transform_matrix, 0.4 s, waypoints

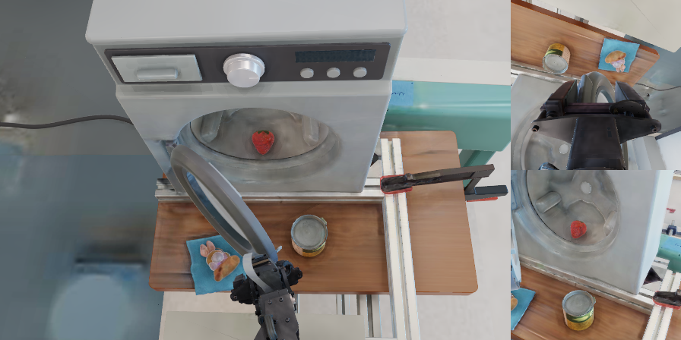R 147 56 219, 37 17 -91, -37 93 2, 48. Camera 0 -1 923, 41 10 -91, 5 -99 -9
matrix: -0.852 -0.367 0.373 0.147 -0.327 0.930 0.168 0.056 -0.409 0.021 -0.912 0.219; gripper: 0.048

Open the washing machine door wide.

matrix: -0.888 -0.342 0.307 0.118 -0.322 0.940 0.114 0.095 -0.327 0.002 -0.945 0.217; gripper: 0.049
